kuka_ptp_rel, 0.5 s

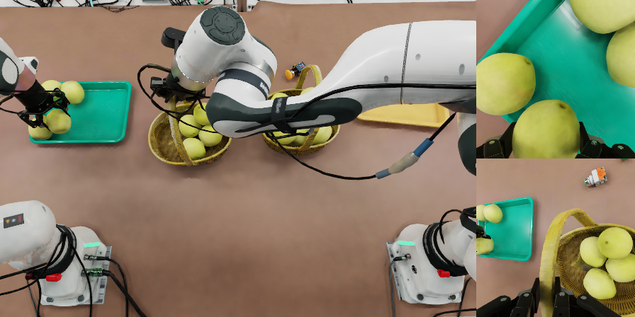R joints 41 31 26 -89 -17 145 72, 363 199 278, 19 44 -88, 5 -90 -44, 20. L joints 18 7 -4 -142 1 141 -34, 410 630 68, -17 -6 -98, 73 -68 -8, 71. Camera -53 20 938, 35 1 -94, -1 -100 -1

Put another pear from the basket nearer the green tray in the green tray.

R: GRIP(0.0)
L: PTP_REL {A1 0.05, A2 1.07, A3 0.00, A4 -0.16, A5 0.13, A6 1.20, A7 -0.08}
L: GRIP(30.5)
